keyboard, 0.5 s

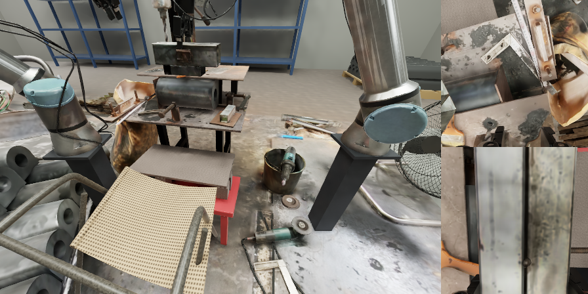R -153 73 838, -14 99 2, -21 -1 -98, 80. L -428 -35 887, 17 93 33, -89 0 46, 40. Camera 379, 0 57 82, 100 0 0

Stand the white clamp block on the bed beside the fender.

R> d1 w1 x40 L> x1
